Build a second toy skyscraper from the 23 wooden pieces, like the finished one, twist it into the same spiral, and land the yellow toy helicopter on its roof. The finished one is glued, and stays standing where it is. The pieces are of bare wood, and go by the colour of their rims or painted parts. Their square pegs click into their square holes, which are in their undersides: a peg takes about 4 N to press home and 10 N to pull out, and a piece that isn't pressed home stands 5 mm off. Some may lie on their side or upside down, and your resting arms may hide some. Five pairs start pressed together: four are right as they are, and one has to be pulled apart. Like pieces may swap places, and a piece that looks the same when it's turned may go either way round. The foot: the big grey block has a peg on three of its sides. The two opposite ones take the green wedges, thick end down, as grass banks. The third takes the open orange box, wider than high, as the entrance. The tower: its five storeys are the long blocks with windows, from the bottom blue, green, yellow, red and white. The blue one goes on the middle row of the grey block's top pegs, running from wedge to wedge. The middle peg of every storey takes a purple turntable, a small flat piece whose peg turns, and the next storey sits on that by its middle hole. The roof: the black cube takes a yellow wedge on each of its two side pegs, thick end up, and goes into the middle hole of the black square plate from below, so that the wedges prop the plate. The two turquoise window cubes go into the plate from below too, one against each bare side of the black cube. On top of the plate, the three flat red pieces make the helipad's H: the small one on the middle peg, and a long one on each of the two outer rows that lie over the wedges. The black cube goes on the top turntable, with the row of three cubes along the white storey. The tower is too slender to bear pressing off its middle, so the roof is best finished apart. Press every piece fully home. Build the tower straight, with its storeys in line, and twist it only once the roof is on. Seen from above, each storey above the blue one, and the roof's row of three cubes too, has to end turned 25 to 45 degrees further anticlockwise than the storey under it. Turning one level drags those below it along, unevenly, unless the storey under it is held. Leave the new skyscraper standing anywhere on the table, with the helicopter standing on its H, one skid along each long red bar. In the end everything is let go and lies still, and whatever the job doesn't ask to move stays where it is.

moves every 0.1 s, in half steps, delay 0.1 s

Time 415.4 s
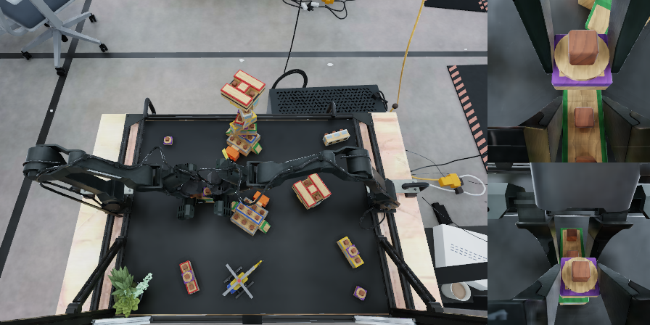C566 R466735327423563501501500600031 L464747327563577500500499400032

L504496502
hold
L504496500
hold
L504496502
L499496502
L497492501498498499490
L499494502
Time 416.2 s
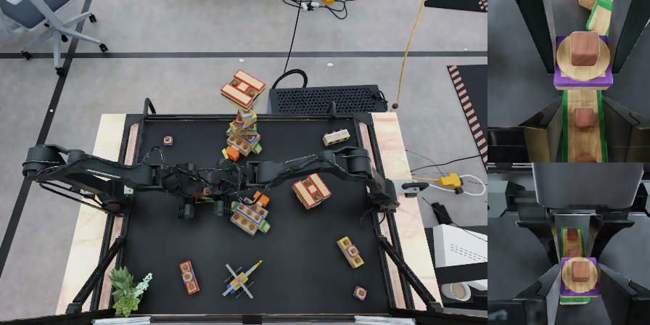C566 R466735327423563501501500600031 L464746327563577500501499400032

hold
L502498501
L504494502
L503496499501500498515
L503498499500500500515
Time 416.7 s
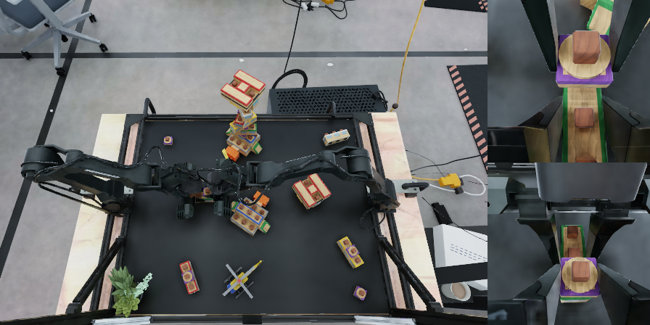C566 R466735327423563501501500600031 L463746327563577500501499400032

L502498501500500500513
hold
R500504500
R500500500
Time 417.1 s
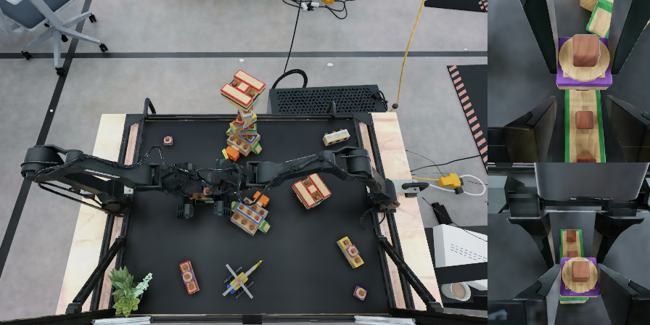C566 R466736327423563501500500600031 L464746328564577500502499400045

hold
L498488499
L493476501
L493480501
L493480501
L491474500
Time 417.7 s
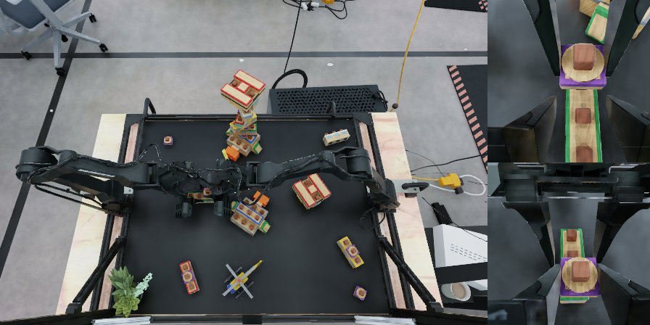C566 R466736327423563500500500600031 L463742328564577500502499400045

L489470499
L488474500
L490474501
L491476500
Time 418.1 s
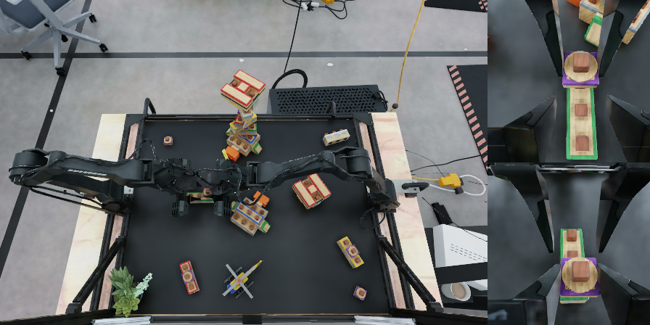C566 R466736327423563500500500600031 L461736328564577500502498400045

L494486499
L499494502
hold
hold
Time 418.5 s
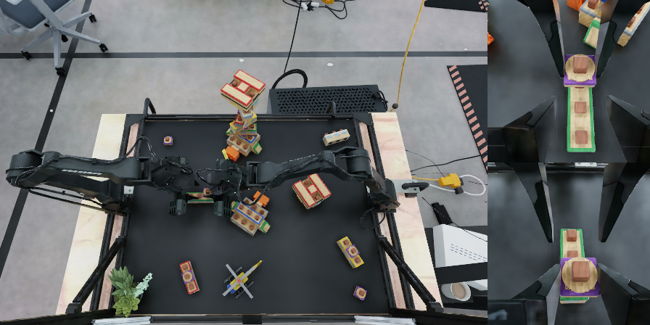C566 R466736327423563500500500600031 L460734328564577500502498400045

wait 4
R500504500
hold
hold
hold
R526492487500510500490
R554488472498520499490
R554484477498520499490
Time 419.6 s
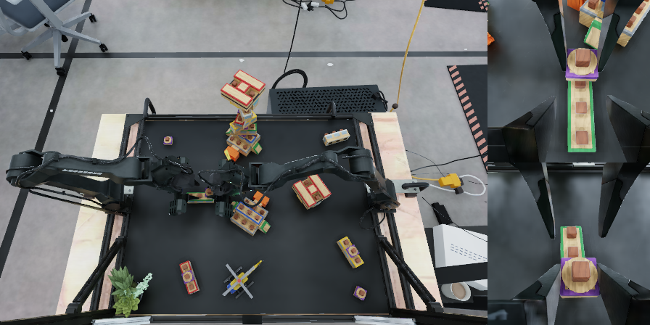C566 R473734324423564507509500600031 L460734328564577500502498400045

R553484479498520499490
R560482478500524500490
R553486479500522500490
R554488480500522500490
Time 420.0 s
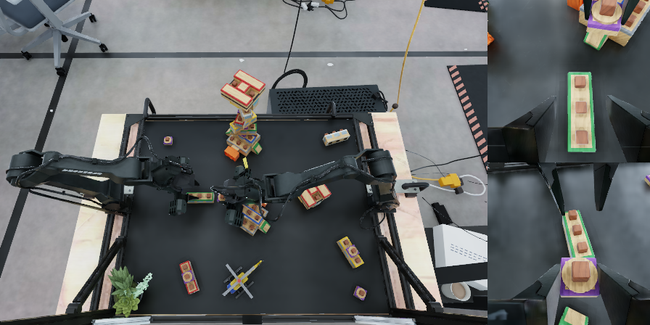C566 R482730320425564517522500598031 L460734328564577500502498400045

R561482476500524500490
R554484480498520499490
R545494481498522499490
R541502484500524500490
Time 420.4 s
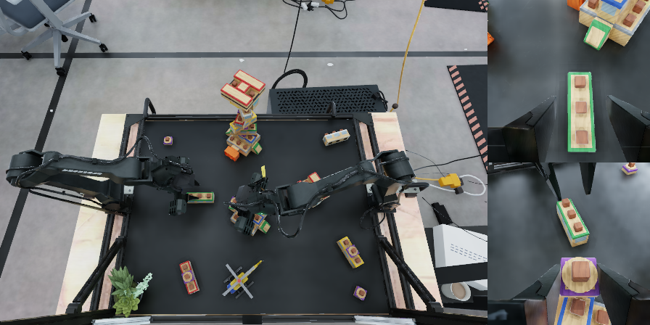C566 R492728316428564527535500594031 L460734328564577500502498400045

R537504482500524500490
R521502491500514500490
R517500493500512500490
R516496491499512502490
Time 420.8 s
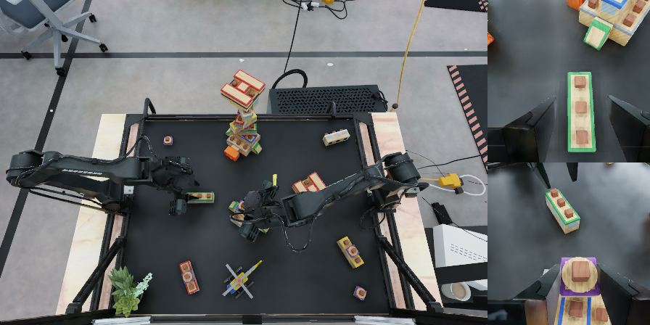C566 R497728313432564536546499589031 L460734328564577500502498400045

R518500492500512500490
R515502492498510499490
R512498495500508500490
R510500494500506500490
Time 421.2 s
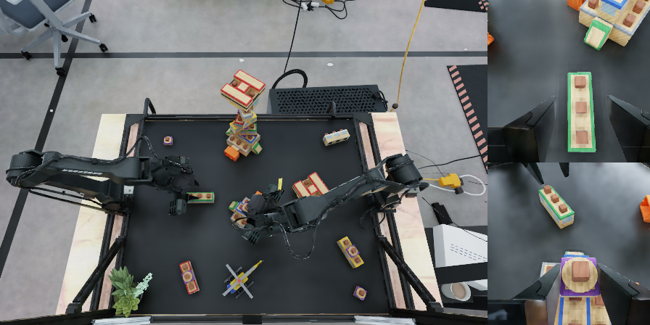C566 R501728312435564540553500585031 L460734328564577500502498400045

R509500496500506500490
R508500498500508500490
R509500496500506500490
R507500499
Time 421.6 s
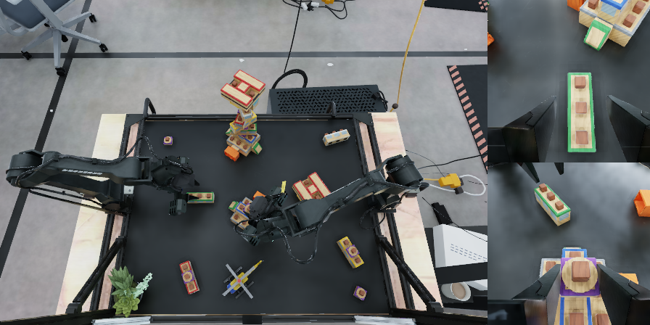C566 R502728311437564543556500583031 L460734328564577500502498400045

R503504499
hold
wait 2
R498508504500504500490
R494514503
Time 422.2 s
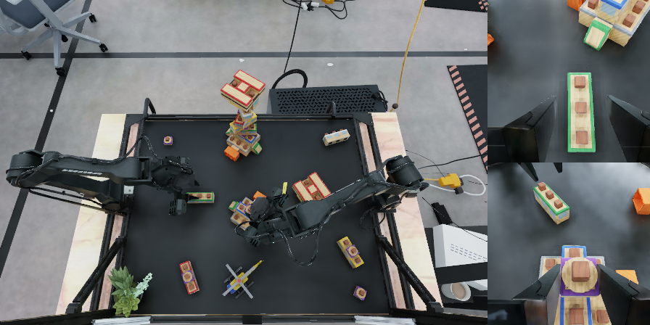C566 R502729311437564544557500582031 L460734328564577500502498400045

R495514502
R499512502
R502512501
R501508498
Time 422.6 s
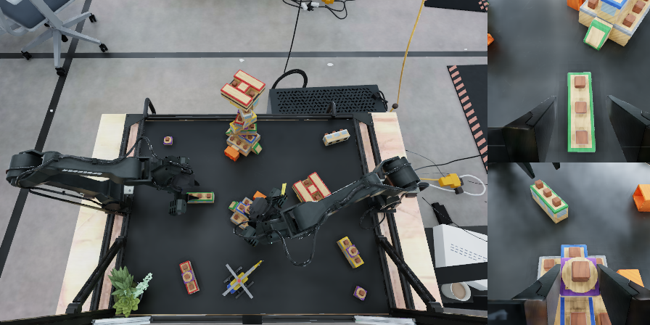C566 R502731311437564544558500581031 L460734328564577500502498400045

R498508499
R500510500
R502510501
R501510498
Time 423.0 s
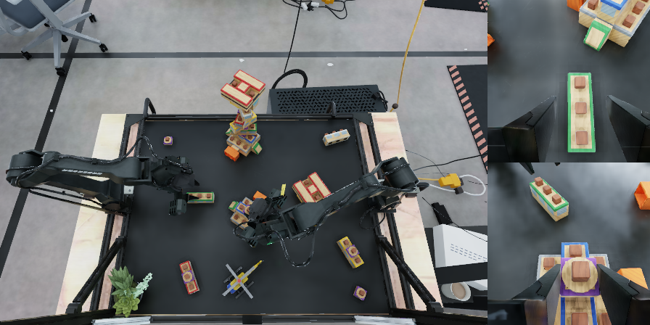C566 R502732311437564544558501581031 L460734328564577500502498400045

R502512501
R502516501
R503520499
R504522502
